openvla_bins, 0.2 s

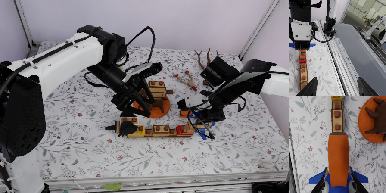R 184 74 708, -40 55 73, -7 -81 58, 42. L 11 27 548, 76 64 13, -22 44 -87, 66. Camera 699, 15 -62 -77

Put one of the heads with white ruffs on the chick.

128 126 129 120 124 125 81 128 128 128 128 128 128 177
